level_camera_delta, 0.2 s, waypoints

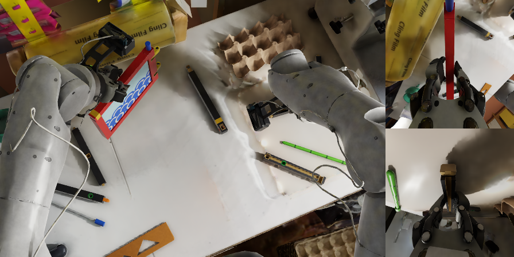R 273 1050 396, 25 97 8, -30 -1 95, 19. L -160 857 374, 29 87 41, 81 0 -58, 19. Camera 1063, 0 95 30, 100 0 0

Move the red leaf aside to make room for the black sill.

R500500500500500500484 L496508504500498500485
